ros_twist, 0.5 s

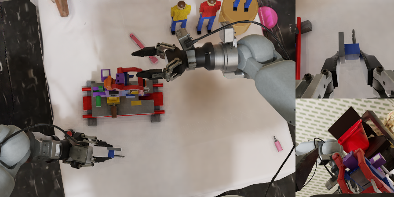R 458 -25 269, 13 99 5, 74 -6 -67, 100. L 303 92 52, -13 -71 -70, -92 35 -18, 28. Camera 107 33 1359, 23 -6 -97, -25 -97 0

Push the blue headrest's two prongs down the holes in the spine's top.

right_twist: {linear: {x: -0.002, y: -0.019, z: -0.001}, angular: {x: 0.00, y: 0.00, z: 0.00}}
right_gripper: {position: 0.100}
left_twist: {linear: {x: 0.003, y: -0.004, z: 0.014}, angular: {x: 0.06, y: -0.07, z: -0.05}}
left_gripper: {position: 0.000}
